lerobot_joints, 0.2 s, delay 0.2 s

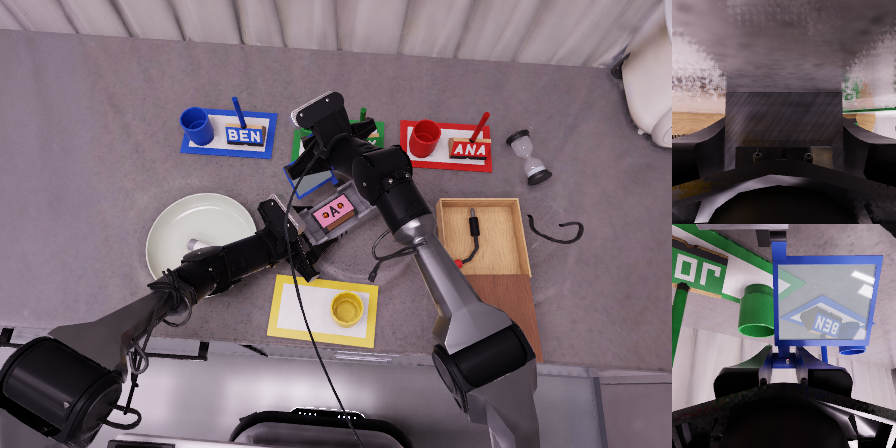R joints 28 133 -126 15 39 -18, 550 30 118, 60 47 -65, -61 79 0, 22. L joints -23 115 -60 60 -30 -41, 421 17 25, 54 -69 -49, 79 62 0, 70. Camera 152 -26 762, 35 1 -94, 5 -100 1
{"right_j1.pos": 28.2, "right_j2.pos": 133.1, "right_j3.pos": -126.2, "right_j4.pos": 14.7, "right_j5.pos": 39.3, "right_j6.pos": -17.5, "right_grip.pos": 25, "left_j1.pos": -22.6, "left_j2.pos": 114.9, "left_j3.pos": -59.7, "left_j4.pos": 59.9, "left_j5.pos": -30.3, "left_j6.pos": -41.1, "left_grip.pos": 82}

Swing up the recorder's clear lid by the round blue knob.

{"right_j1.pos": 28.1, "right_j2.pos": 132.2, "right_j3.pos": -125.0, "right_j4.pos": 15.2, "right_j5.pos": 38.2, "right_j6.pos": -18.2, "right_grip.pos": 0, "left_j1.pos": -22.6, "left_j2.pos": 114.9, "left_j3.pos": -59.7, "left_j4.pos": 59.9, "left_j5.pos": -30.3, "left_j6.pos": -41.0, "left_grip.pos": 34}
